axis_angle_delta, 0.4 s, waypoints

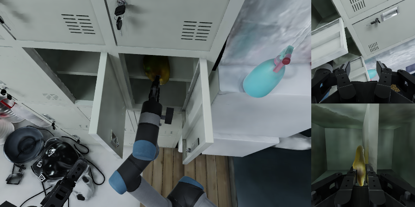R 743 161 465, 99 -9 -5, -5 1 -100, 14. L 383 305 691, 89 -46 2, -20 -35 92, 52. Camera 349 140 1120, 41 3 -91, 7 -100 0

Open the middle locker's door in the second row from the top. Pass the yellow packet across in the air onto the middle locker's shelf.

right position: -8.4 -0.7 4.5; rotation: -0.05 -0.32 0.95 2.8; gripper: 0.0
left position: 1.2 -1.1 5.0; rotation: -0.91 0.41 0.10 20.5; gripper: 4.7
